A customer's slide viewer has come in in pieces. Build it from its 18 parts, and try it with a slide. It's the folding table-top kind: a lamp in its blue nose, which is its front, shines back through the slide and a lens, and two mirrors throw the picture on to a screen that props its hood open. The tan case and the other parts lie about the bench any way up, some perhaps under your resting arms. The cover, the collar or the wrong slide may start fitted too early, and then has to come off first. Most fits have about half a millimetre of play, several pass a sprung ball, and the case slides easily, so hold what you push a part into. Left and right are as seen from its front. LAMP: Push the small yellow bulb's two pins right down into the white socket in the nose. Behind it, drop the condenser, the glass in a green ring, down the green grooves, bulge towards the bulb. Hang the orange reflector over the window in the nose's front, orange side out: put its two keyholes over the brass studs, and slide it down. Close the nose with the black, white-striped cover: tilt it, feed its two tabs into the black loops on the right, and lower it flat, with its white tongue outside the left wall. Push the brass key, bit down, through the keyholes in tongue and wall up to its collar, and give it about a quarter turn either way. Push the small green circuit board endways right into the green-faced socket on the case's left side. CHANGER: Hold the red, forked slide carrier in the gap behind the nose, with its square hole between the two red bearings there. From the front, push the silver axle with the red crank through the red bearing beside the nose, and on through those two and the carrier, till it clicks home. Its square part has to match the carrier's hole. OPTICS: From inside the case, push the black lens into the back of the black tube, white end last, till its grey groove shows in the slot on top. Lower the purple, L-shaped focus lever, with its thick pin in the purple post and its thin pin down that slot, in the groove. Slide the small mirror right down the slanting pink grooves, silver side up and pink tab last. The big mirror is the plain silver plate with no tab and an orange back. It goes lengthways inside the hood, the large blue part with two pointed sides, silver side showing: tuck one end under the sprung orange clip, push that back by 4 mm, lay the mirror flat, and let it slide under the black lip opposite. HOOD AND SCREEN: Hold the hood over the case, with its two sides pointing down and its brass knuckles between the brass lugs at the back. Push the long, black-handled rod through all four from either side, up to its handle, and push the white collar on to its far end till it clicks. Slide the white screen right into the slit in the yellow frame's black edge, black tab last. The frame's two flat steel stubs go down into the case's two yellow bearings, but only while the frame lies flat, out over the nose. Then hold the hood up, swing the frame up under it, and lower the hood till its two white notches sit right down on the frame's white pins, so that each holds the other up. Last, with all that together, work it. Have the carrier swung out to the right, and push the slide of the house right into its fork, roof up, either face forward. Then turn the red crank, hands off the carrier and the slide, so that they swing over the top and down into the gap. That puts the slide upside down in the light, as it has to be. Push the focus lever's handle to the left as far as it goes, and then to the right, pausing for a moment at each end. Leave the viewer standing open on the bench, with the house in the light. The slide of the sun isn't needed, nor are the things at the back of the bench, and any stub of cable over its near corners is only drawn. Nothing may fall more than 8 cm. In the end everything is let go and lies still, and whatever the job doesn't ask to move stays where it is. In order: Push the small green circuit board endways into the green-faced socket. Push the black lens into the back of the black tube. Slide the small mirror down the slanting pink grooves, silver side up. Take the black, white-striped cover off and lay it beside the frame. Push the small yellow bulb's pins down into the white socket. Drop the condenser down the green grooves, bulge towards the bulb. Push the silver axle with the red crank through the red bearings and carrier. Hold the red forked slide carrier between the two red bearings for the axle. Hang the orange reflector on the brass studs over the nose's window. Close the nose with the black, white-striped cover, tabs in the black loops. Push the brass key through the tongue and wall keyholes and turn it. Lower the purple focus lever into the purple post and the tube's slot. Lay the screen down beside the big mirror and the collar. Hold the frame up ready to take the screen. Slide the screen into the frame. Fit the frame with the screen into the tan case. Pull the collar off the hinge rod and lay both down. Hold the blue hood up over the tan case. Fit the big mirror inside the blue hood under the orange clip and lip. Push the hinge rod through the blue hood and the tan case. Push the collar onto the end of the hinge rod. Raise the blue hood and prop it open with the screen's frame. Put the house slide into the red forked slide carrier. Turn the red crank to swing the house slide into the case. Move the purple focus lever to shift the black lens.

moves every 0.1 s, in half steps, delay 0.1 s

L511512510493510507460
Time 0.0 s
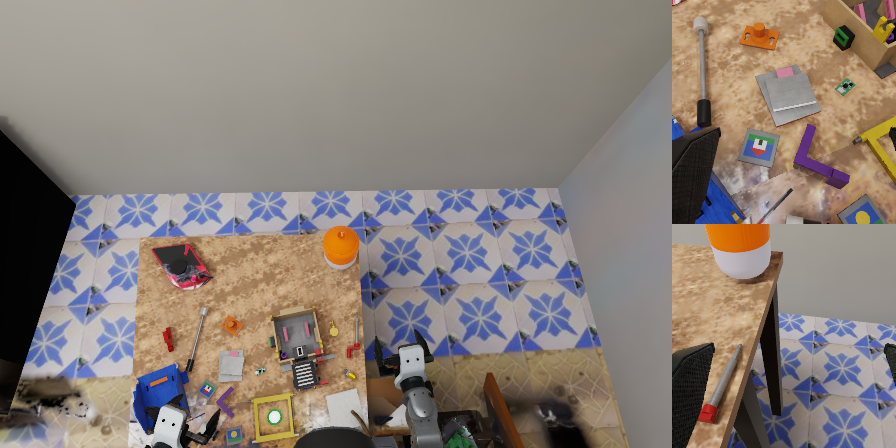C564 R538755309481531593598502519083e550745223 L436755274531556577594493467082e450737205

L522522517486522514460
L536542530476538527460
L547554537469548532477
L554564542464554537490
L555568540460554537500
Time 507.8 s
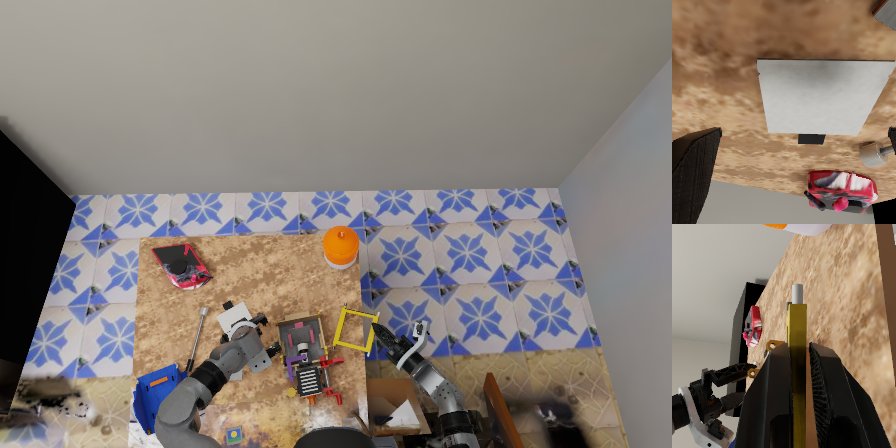C564 R527765317436520574533594503008e565739243 L449778318477589540415502447081e437715263

L474498514505496507500
L478492511506496503500
L482492512506496501500
L482490514506496501500
L482490512506496501500
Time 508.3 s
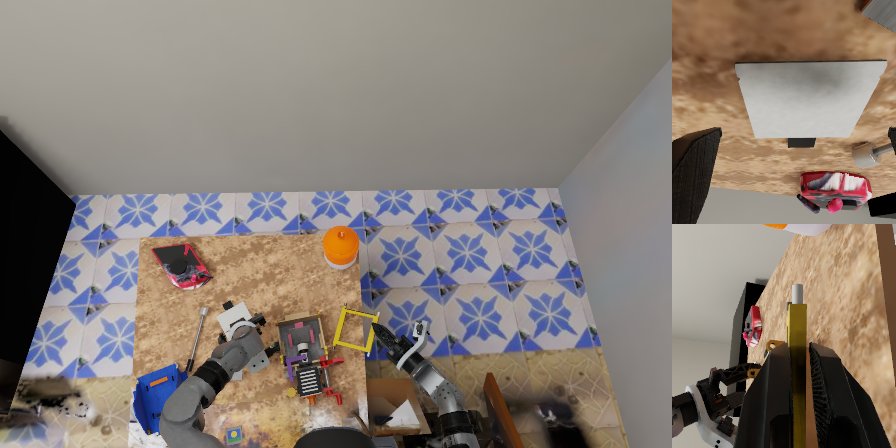C564 R527765317436520574533594503008e565739243 L447779318473588539416498446081e438717264

L482490512506496501500
L484490514508496499500
L484490514508496499500
L484490514508498499500
L482490512506498501500
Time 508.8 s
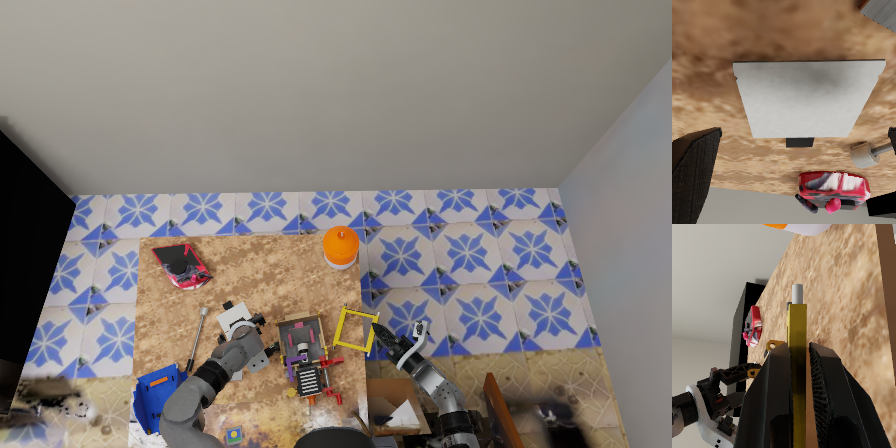C564 R527765317436520574533594503008e565739243 L447779318472588539416497446081e439717264

L482490512506496501500
L482490510506496501500
L482490512506496501500
L484490512506496501500
L482490512506496501500
L482490512506496501500
L484490512506496499500
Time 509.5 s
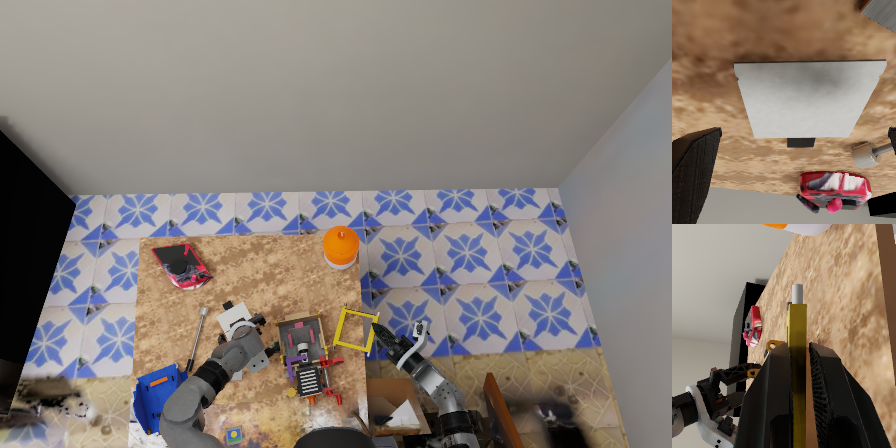C564 R527765317436520574533594503008e565739243 L447779318473588539416497446081e438717264

L484490512506496499500
L484490512506496499500
L482490512506496501500
L482490512506496501500
L484490510506498501500
L486492510506498501500
L486492510
L489492508
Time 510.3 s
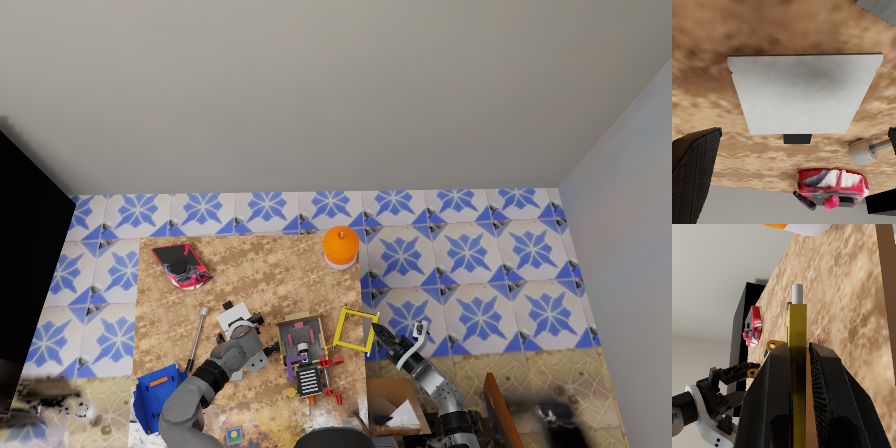C564 R527765317436520574533594503008e565739243 L446779318472588539416497446081e438716264

L489492508
L489492508
L489492508
L489492508
L489492508
L491494507
L493498503
L496498501
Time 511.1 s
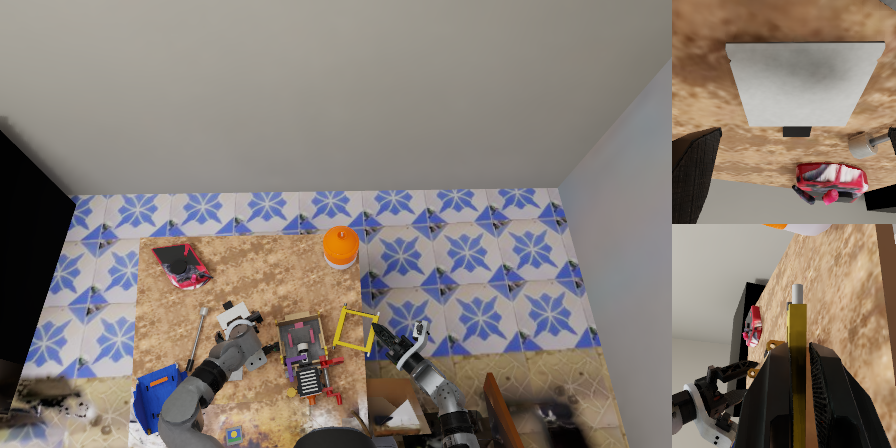C564 R527765317436520574533594503008e565739243 L445778319472587541416498446081e438716263

hold
L498498502
hold
L495502505
L495506507
L495510509
L499510508
L497510508
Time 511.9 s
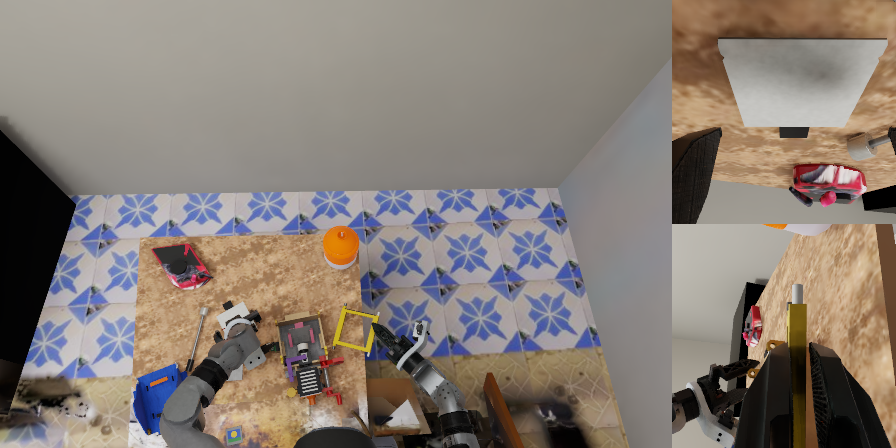C564 R527765317436520574533594503008e565739243 L444779320472587541417499445081e439717264

L497508510
L497510510
L497508510
L497508508
L497508510
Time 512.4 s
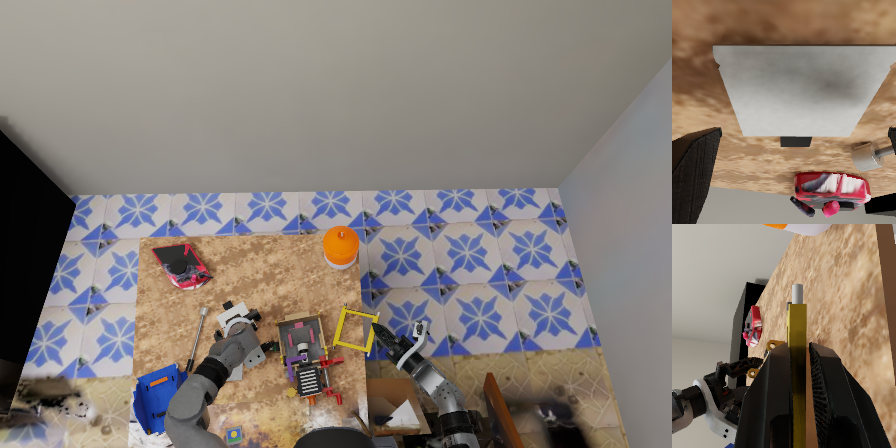C564 R527765317436520574533594503008e565739243 L444782321472587541417499445081e440718265

L499510510
L499508508
L497508508
L497508510
L497510510500500500500
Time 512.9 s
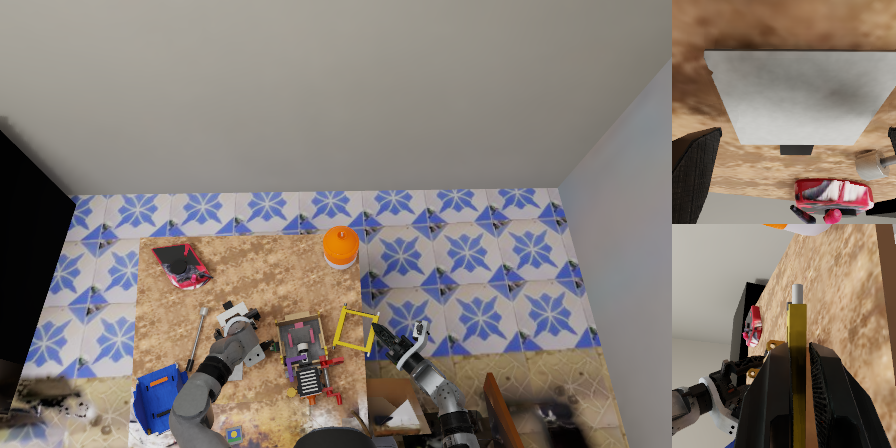C564 R527765317436520574533594503008e565739243 L443784322472587541417499445081e442719266

L495506507
L497502506
L499498504
L501498504
L501498504
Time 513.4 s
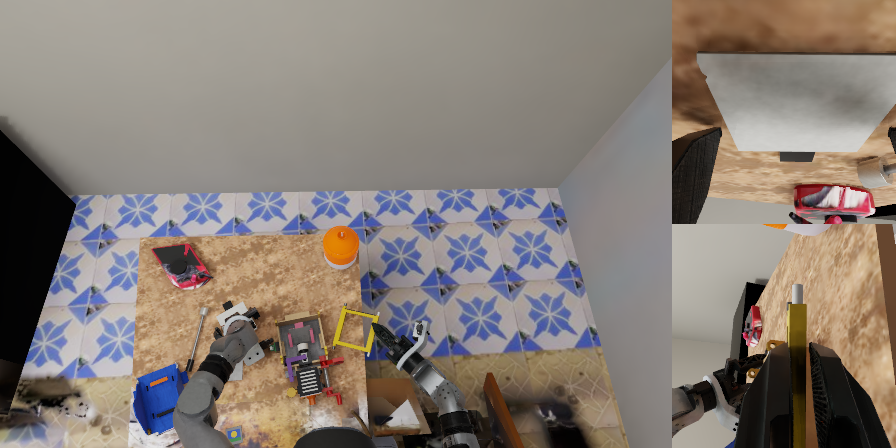C564 R527765317436520574533594503008e565739243 L442785323472587540417499444081e443720266

L499498504
hold
L502498502
L501498504
L501498504
hold
L502498502
L502498502
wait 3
L502502502
L502506502
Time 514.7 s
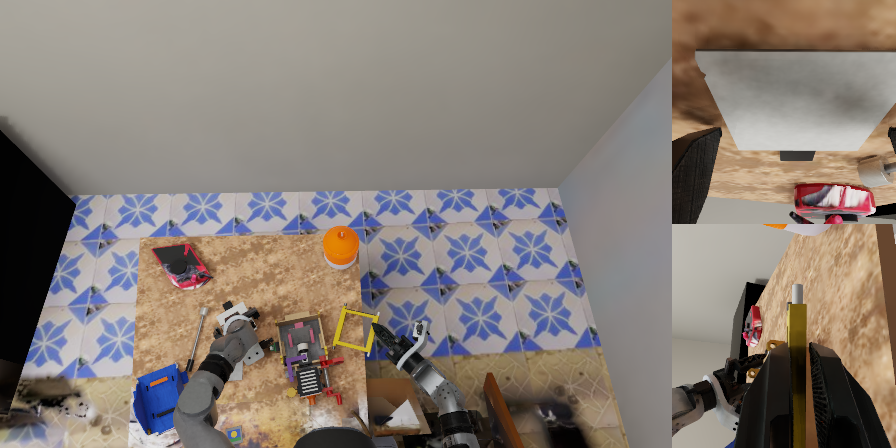C564 R527765317436520574533594503008e565739243 L442785323472587540417499445081e443720267

L500508502
L498508502
L498512498
L501512496500500500460
L501512494498500500460
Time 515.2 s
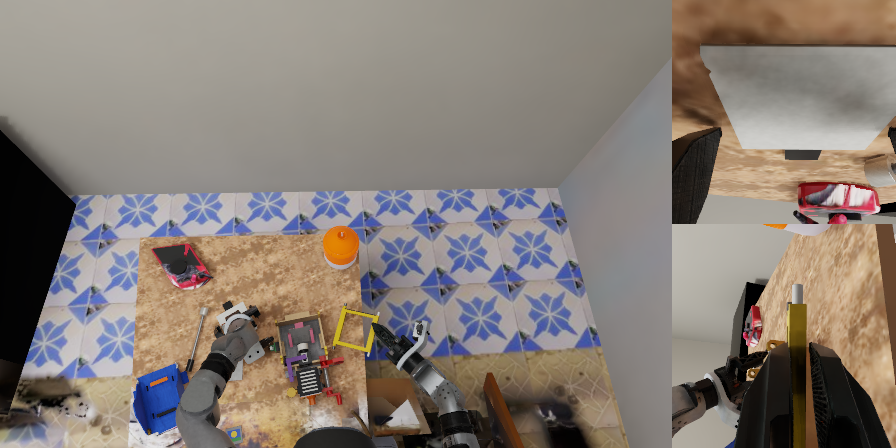C564 R527765317436520574533594503008e565739243 L442785324471586542417499444078e444720267

L505512493498502498460
L503512492496502497460
L503512492496502497460
L503512490
L505510491
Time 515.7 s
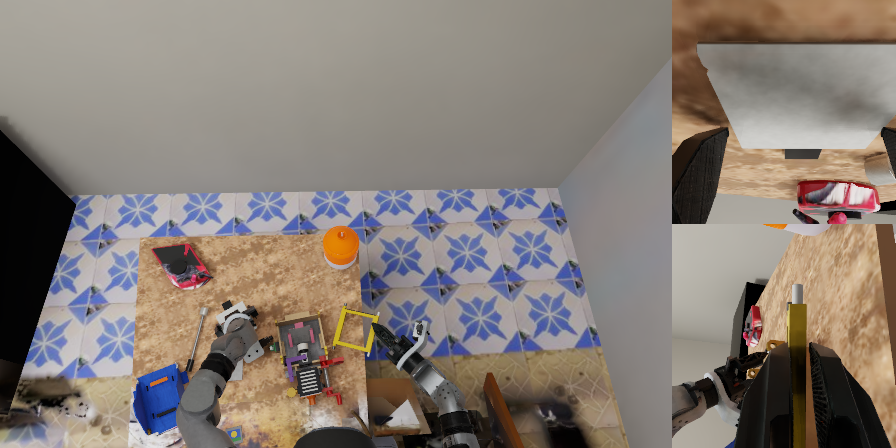C564 R527765317436520574533594503008e565739243 L442785325471586542417499445074e444720267

L505510491
L503512490
L500500500500500500490
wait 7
L500502498500500500514
L500502498500500500509
L500500500500500500507
hold
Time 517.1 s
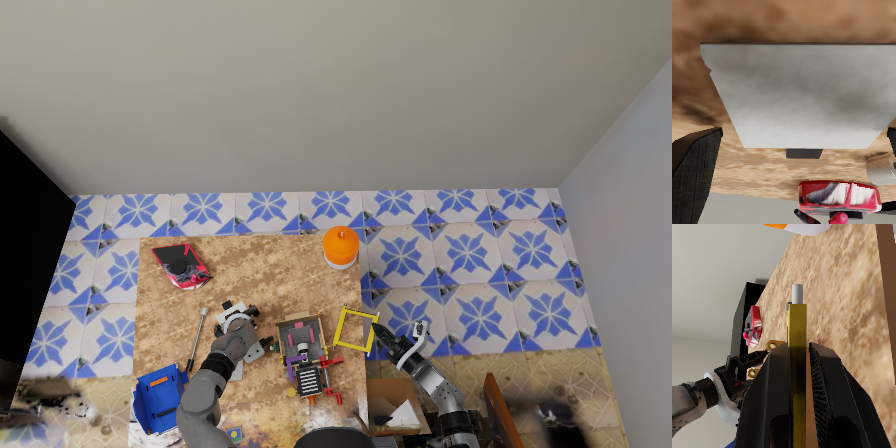C564 R527765317436520574533594503008e565739243 L442785325471586542417499445080e444720267

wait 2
L503490492
L508480485498500498500
L515472478
L518468476499498496500
L519472481499498494500
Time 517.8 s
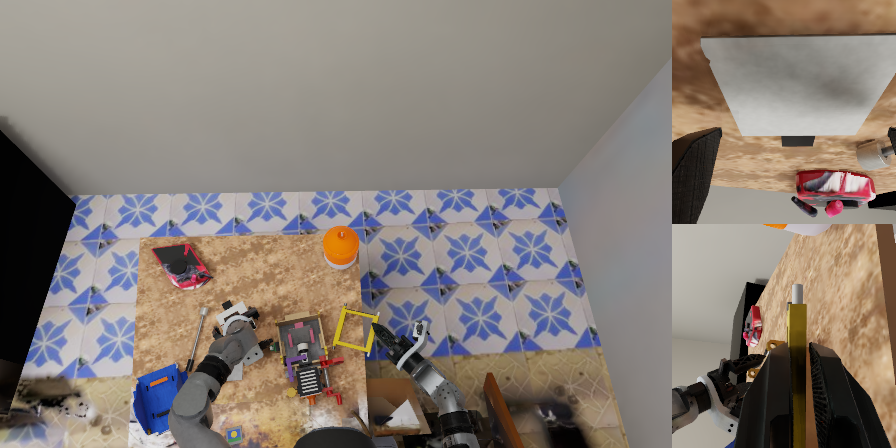C564 R527765317436520574533594503008e565739243 L442782322471586542416498446081e441718265

L518478486499498494500
L511488492
L507494495
hold
hold
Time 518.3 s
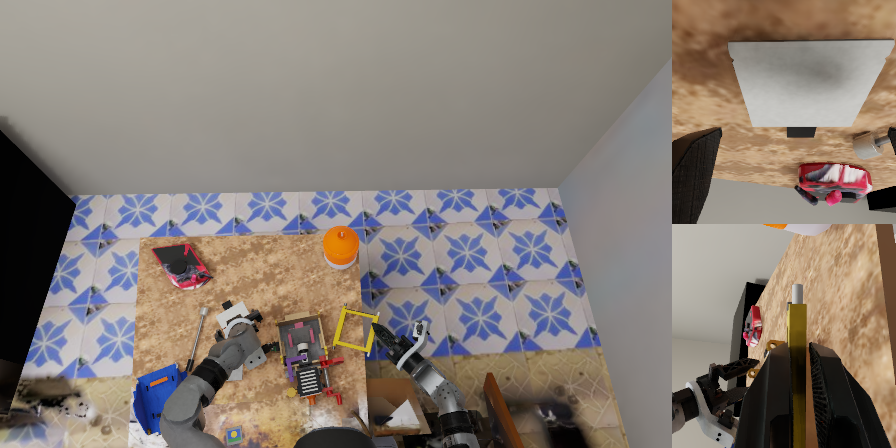C564 R527765317436520574533594503008e565739243 L445779320472587542416499446081e439717264

hold
hold
hold
hold
hold
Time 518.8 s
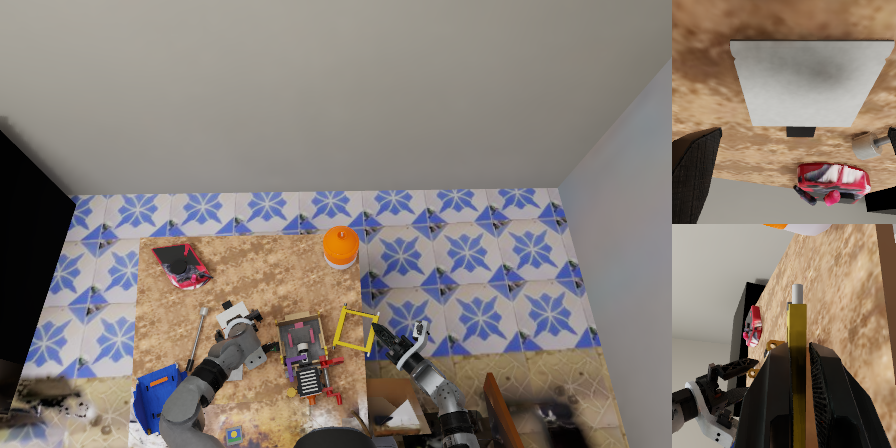C564 R527765317436520574533594503008e565739243 L445778320473587541416500445081e439717264

hold
L498504502
L495508503498498500500
L493512505
L497510506
L499510506500500500500
L499510506
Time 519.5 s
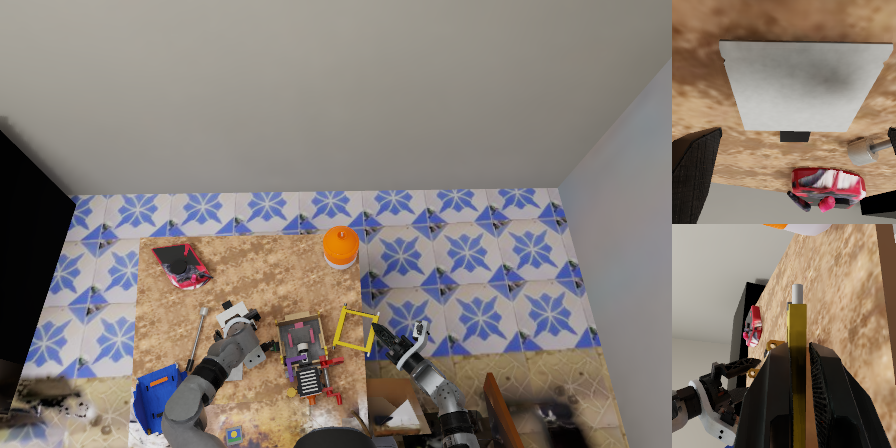C564 R527765317436520574533594503008e565739243 L444780320472587540418500443081e439717264

L499510508
L497510508
L497510506
L497510508
L497510508
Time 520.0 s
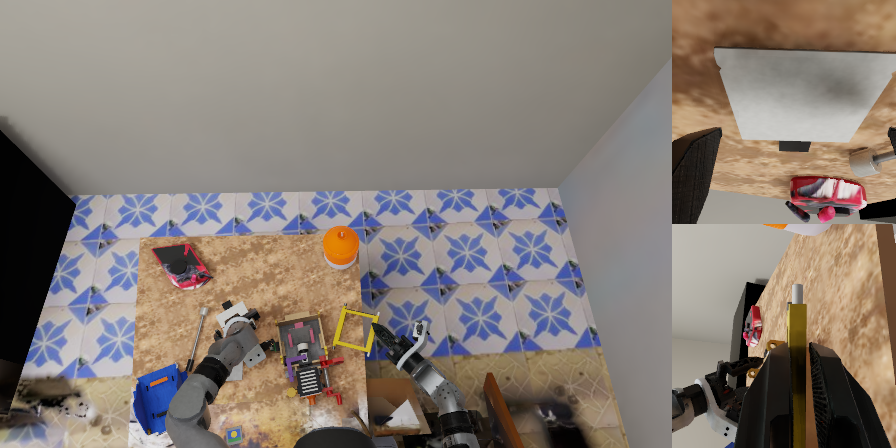C564 R527765317436520574533594503008e565739243 L443782321473588540418501443081e441718265

L497508508
L497508510
L499508510
L497510510
L495506507
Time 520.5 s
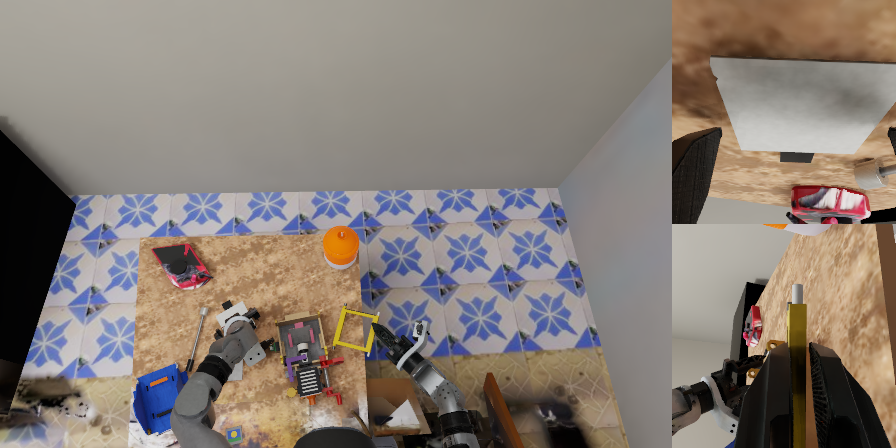C564 R527765317436520574533594503008e565739243 L443785322473588539418501442081e442719266

L497502506
hold
hold
hold
hold
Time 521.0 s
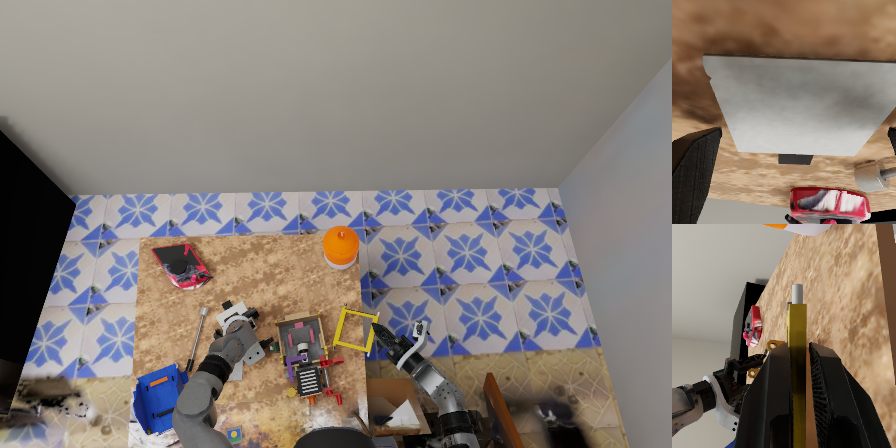C564 R527765317436520574533594503008e565739243 L442785323473588540418501442081e443720266

hold
hold
hold
hold
L500502502500498500500
L499502504
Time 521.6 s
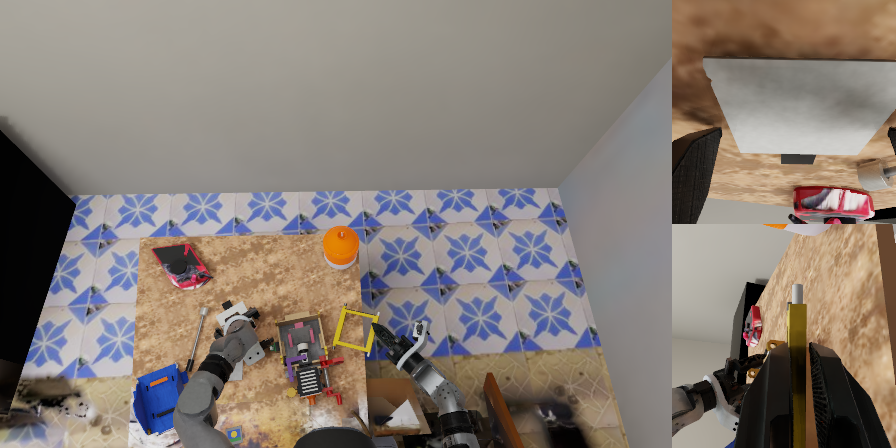C564 R527765317436520574533594503008e565739243 L443785323472587540418500443081e443720267

L499504506
L499504504
L500504502
L500504498
L501504496
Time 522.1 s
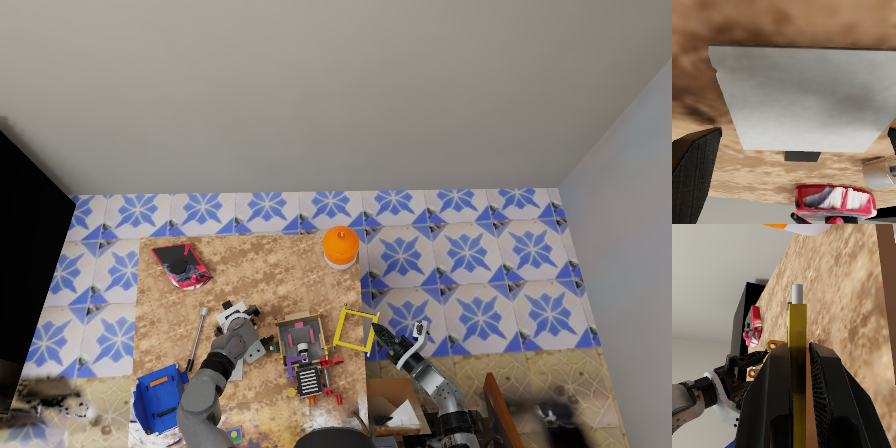C564 R527765317436520574533594503008e565739243 L442785324472587540418500443081e445720267

L501504496
L501504496
L499504496
L499504496
L499504496
L499504496
L501504496
L499504496
L499504496
L499504496
L501504496
L501504496
L500500500
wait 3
L502500500500500500460
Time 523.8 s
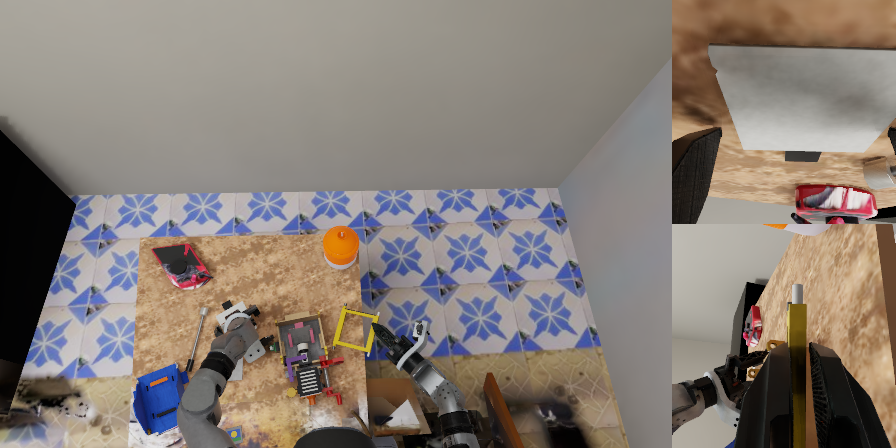C564 R527765317436520574533594503008e565739243 L442785324472587540418500443081e445720268

L502500500500500500460
L502500500500500498460
L502500500500500498460
L502500500500500500460
hold
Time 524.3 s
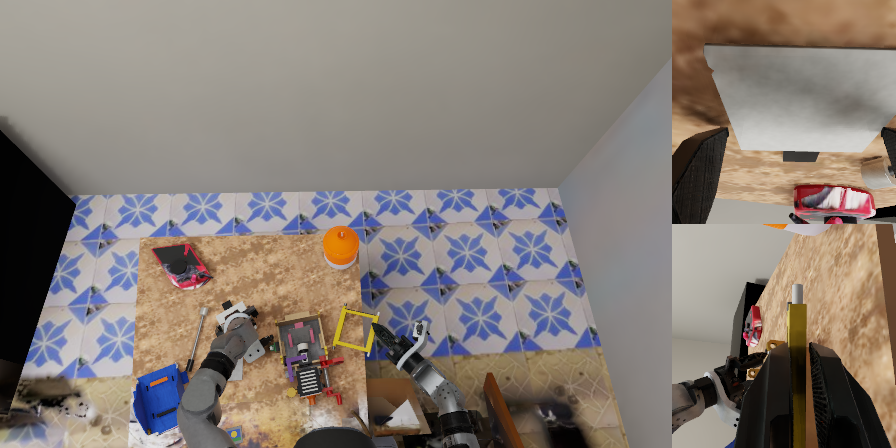C564 R527765317436520574533594503008e565739243 L442785324472587540418499443074e445720267

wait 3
R496478497500498498493 L502488500
R493454495500496498493 L502476500
R474416482506488499493 L502470500
R457390474510480497493 L497468504
R441384461515472496493e499502494 L501478504
R434390454517468494493e490506503 L503486505
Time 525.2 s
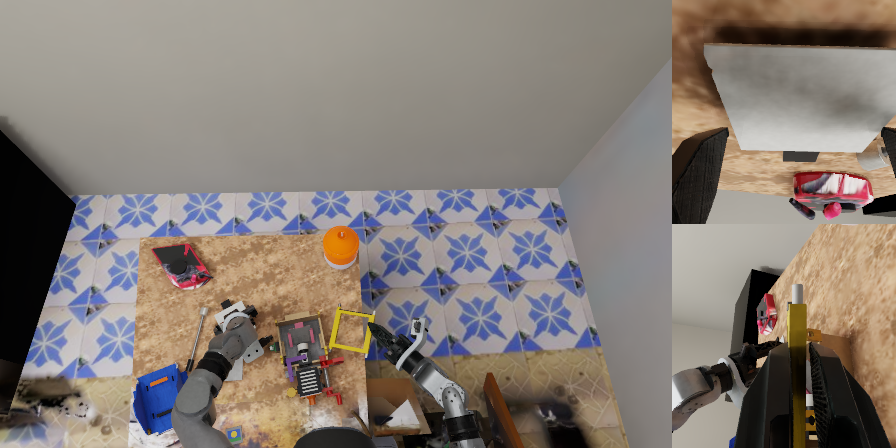C564 R522752314431521569536593508008e567738241 L442782324471587540417498444074e443718267

R438424453515470494493 L513472508505500497490
R446450456513472494493 L523454509505500497490
R458484470508480497493 L548426517511506492490
R469506479506486499493 L570410522516512488490
R483510489504492499493e478514499 L591400527522522485490
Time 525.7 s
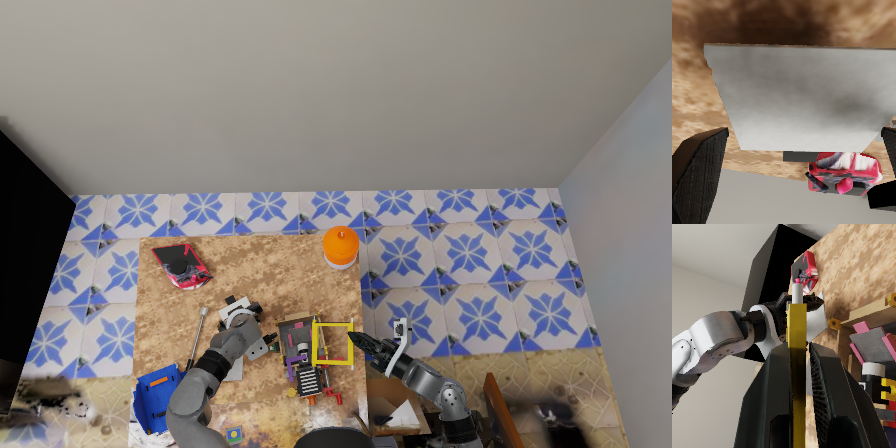C564 R511740306419518557536590523008e566739241 L447774325473586543416500446074e441715267

R493506495e478514499 L605396529525528481490
R500504500 L614396525528532478490
R504504503 L614396521529534478490
L620402511529536478490
L622404506529538478490
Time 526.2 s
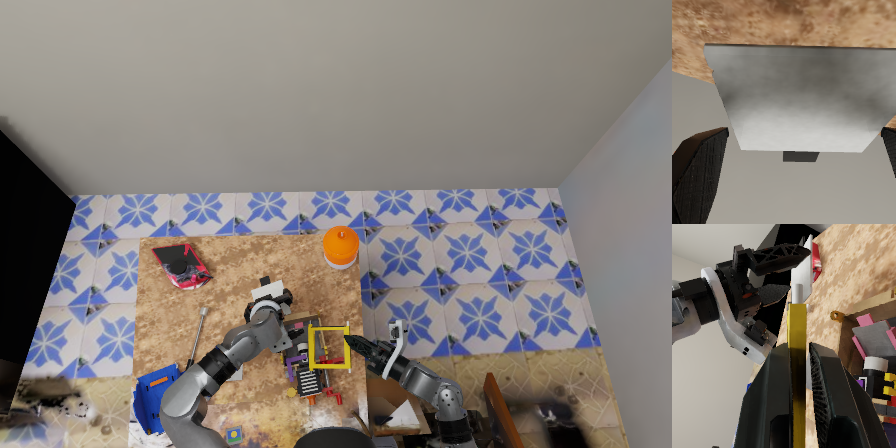C564 R510741304418517555536590526008e563740241 L470754329495580560407519468074e440710268

L620414497525538479490
Re482510499 L616422493523538479490
Re482510501 L598442492518530485490e522512515
L586458492516524488490e526518514
R504502501 L561472497513516492490
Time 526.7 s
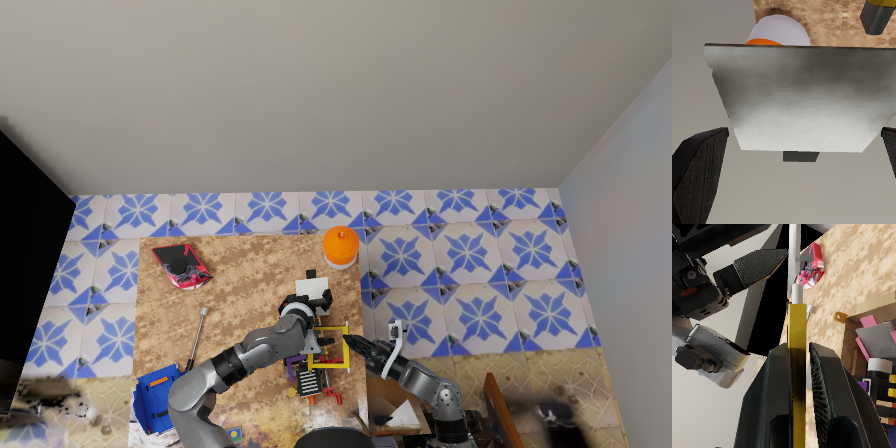C564 R510741305418517555535590526008e561741241 L494741328522570568406533497074e444709271

L540482502511508496490
L522488503507504495490
L512490504
L499490506
L497490506
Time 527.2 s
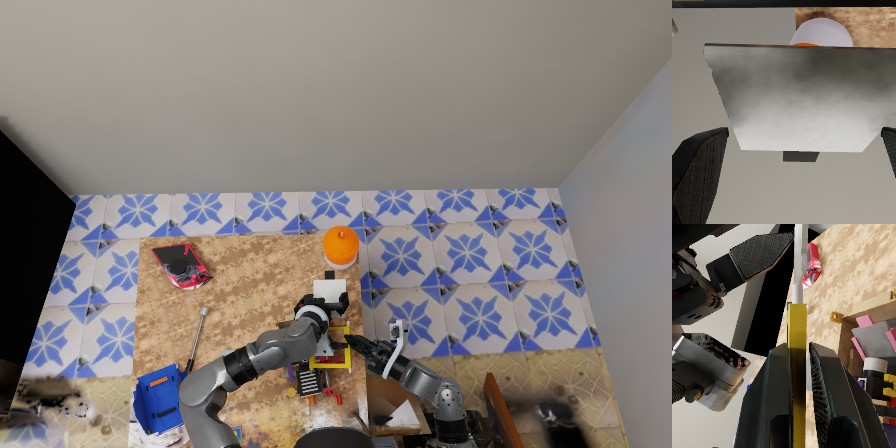C564 R510741305418517555536590526008e561741241 L501740327528567569407535504074e447711273

L497490506
L499492504
L499492504
L499492504
L499492504
L499492504
L499492504
L500492502
L500494502
L500494502
L500494502
L500492502
L500494502
L500496502
L500496502
L500496502
L500496502
L500496502
L500496502
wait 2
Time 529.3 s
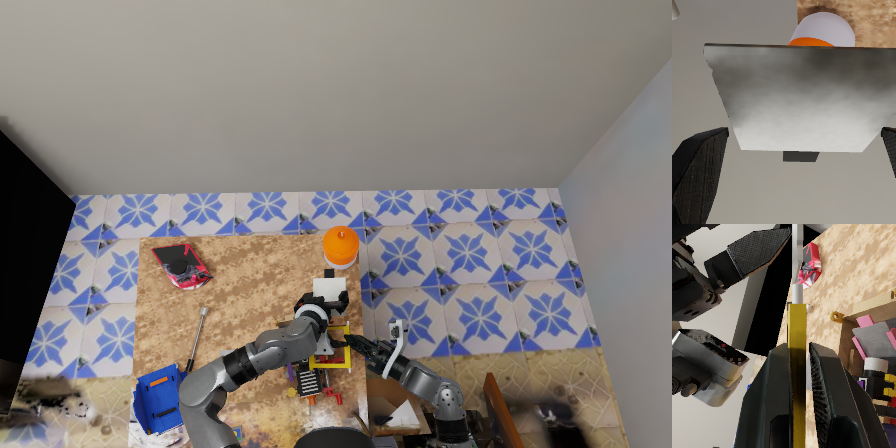C564 R510741305418517555536590526008e561741241 L501739327529566570407536504074e447711272

hold
L501500492
L500502486
L503502482498498500490
L502502484
L504502486
L507504483
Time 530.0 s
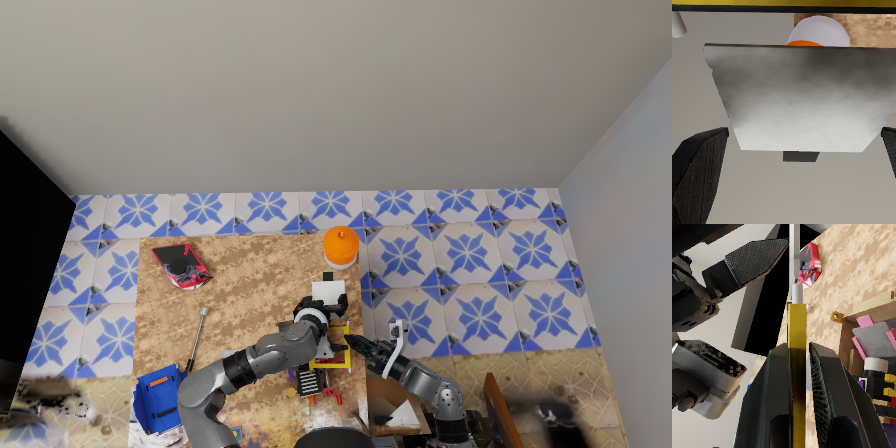C564 R510741305418517555536590526008e561741241 L501739325527566570407536502074e446712272

L504504484
L502504484
L501502490
L501500494
hold
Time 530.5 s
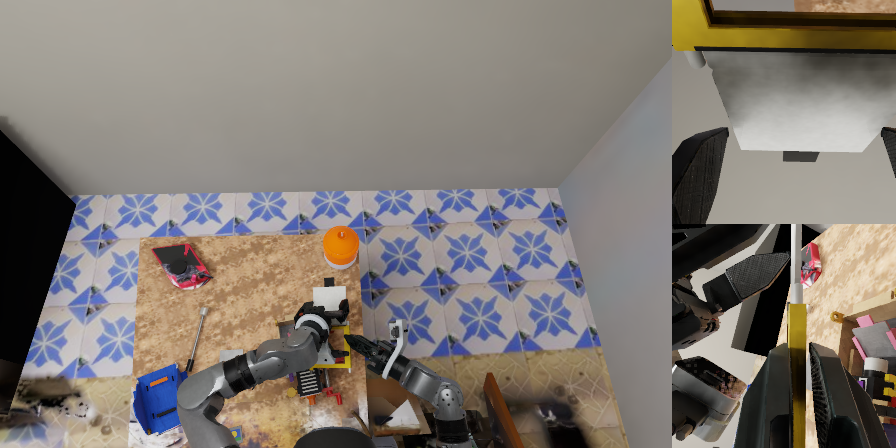C564 R510741305418517555536590526008e561741241 L501740323528566570407537502074e446713271

hold
hold
hold
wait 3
L497502504500500498490
L497500508
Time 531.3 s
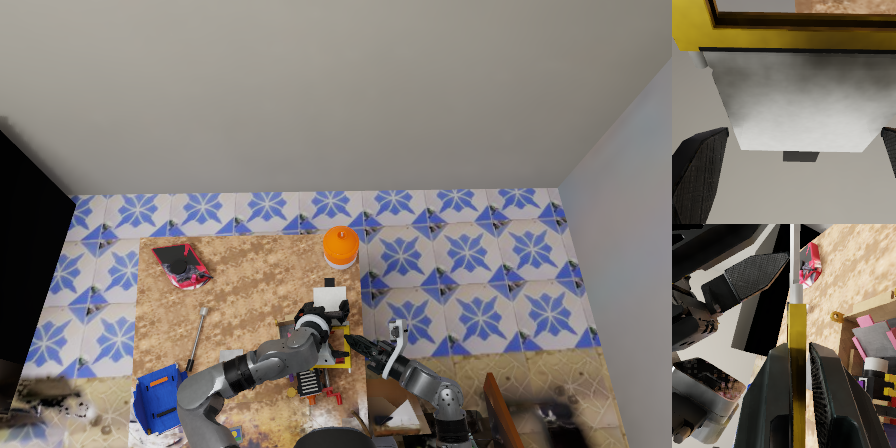C564 R510741305418517555536590526008e561741241 L502740322528566570407537503074e446713271

L497500508
L497500506
hold
hold
hold
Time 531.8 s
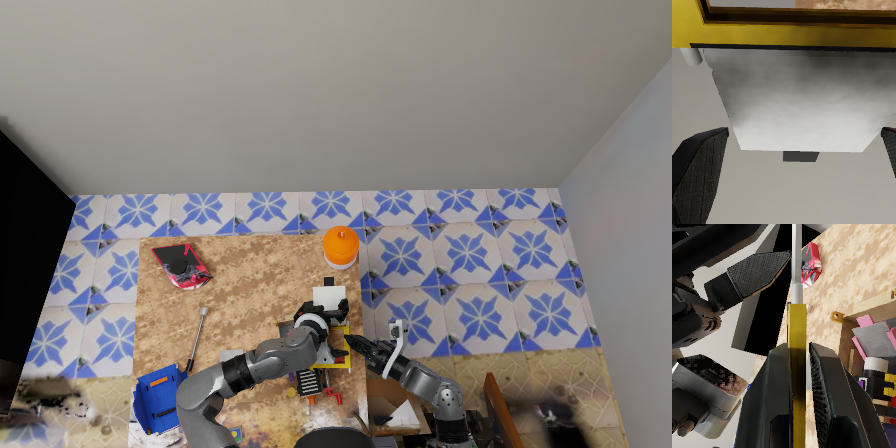C564 R510741305418517555536590526008e561741241 L501740323529566570407537503074e445713271

hold
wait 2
L501500496
L499502492500500498490
L499502492
L499504490
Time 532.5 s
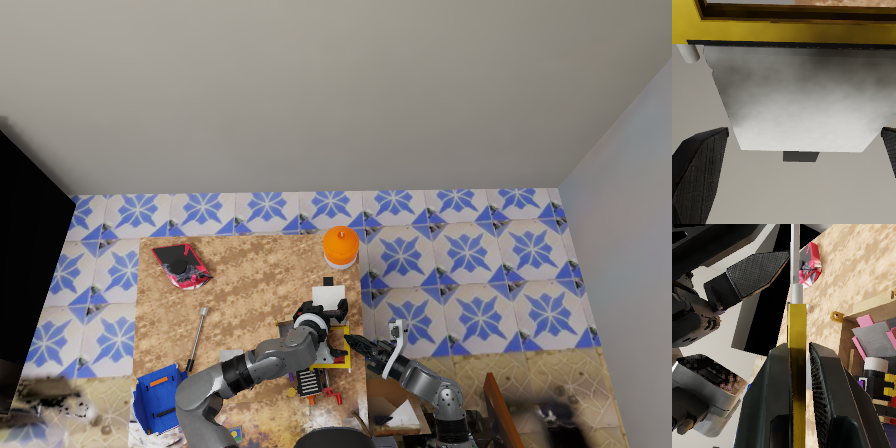C564 R510741305418517555536590526008e561741241 L501740323529566570407538502074e445713271

L500504488
L500504488
L502506488
L504506486
L504506486
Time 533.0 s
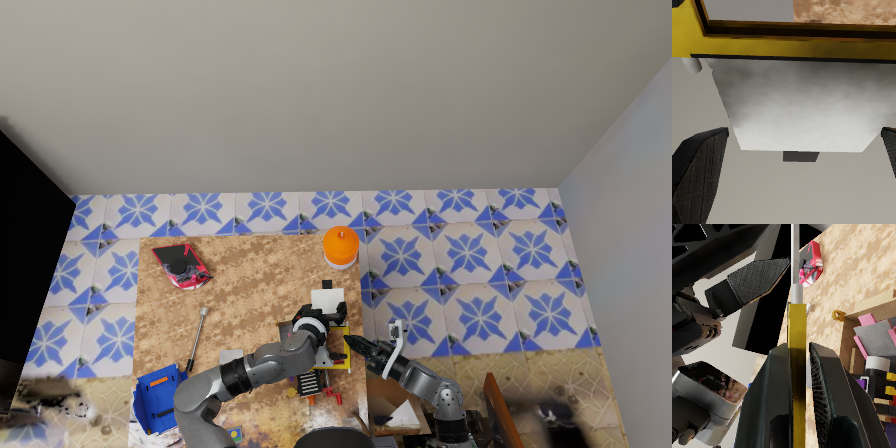C564 R510741304418517554536590526008e561741241 L500740321528565570408538502074e444714270

L505506482
R501500504 L500500500500500500490
R503500505 L500500500
R503500505
R504502503
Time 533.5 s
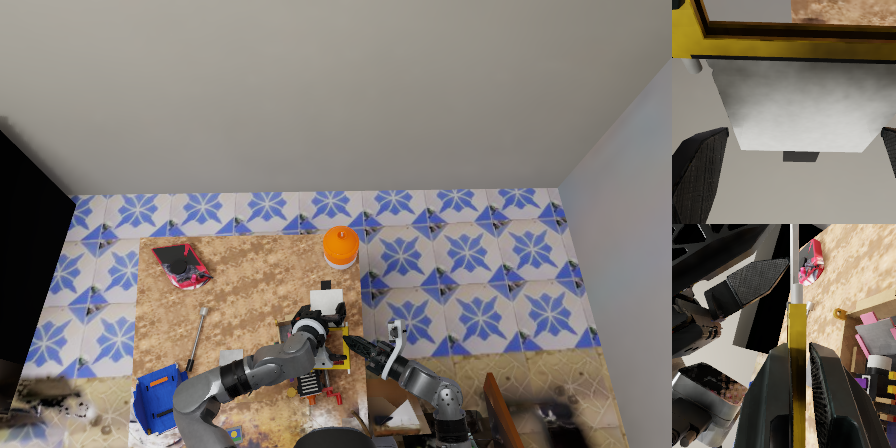C564 R509741304417517554535590526008e561741242 L500740321528565571407538501074e444714270

R504502503
R504502503 L503506496496502499490
R504502503 L505508495494504499490
R504502503 L505508491496504499490
L504508486
L504508484
R504500503 L505508482
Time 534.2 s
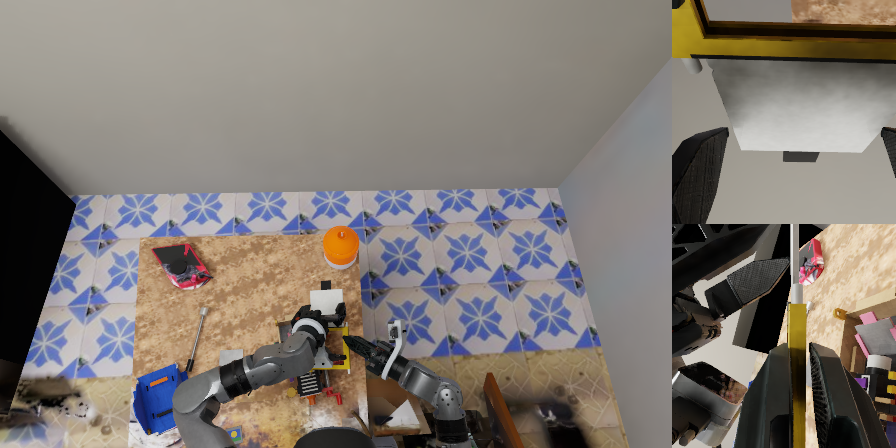C564 R509741304417517553535590526008e561741242 L500740321528565571408538501074e444714269

R505500505 L507508481
R505500507 L507510481
R505500507 L500500500500500500490
R507500509500506500493 L500500500
R507500509500506500493
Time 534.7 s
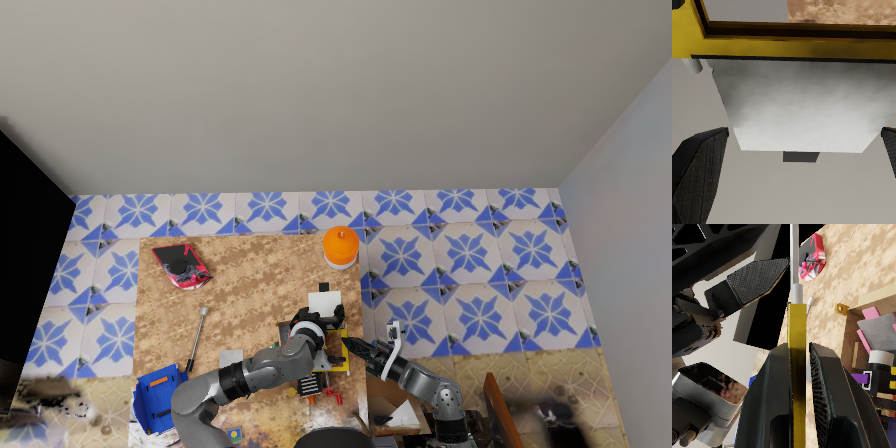C564 R509741303416517552535590527008e561742241 L499740320527565571408538500074e443714269

R507500507
R507500507 L501502496
R507500507 L502504498496502501490
R507502507 L504506501493502503490
R507502507 L505508497493502503490
R507502505 L503508494
R506502503 L501510490
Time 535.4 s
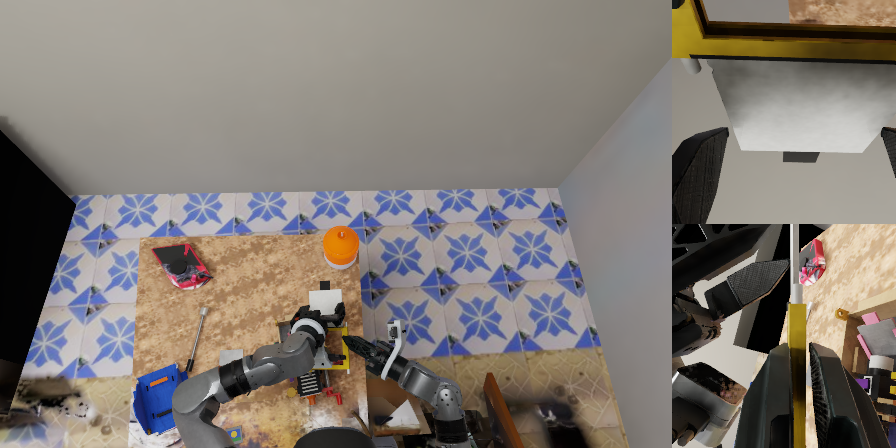C564 R509741304417517554535590526008e561742241 L499740321527566570407538501074e444714270

R506502503 L504510488
R506502503 L504510488
R506502503 L501508492
R504502501 L501506494
R504502501 L499506496
